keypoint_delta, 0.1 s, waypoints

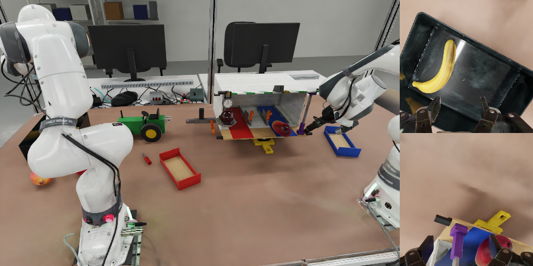R 527 564 946, -30 83 48, -81 5 -59, 80. L -729 534 1053, -1 100 1, 62 1 -78, 59. Camera 723, 0 53 85, 100 -1 0

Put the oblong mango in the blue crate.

R457493477531484514503487545 L499500500505500496499500503
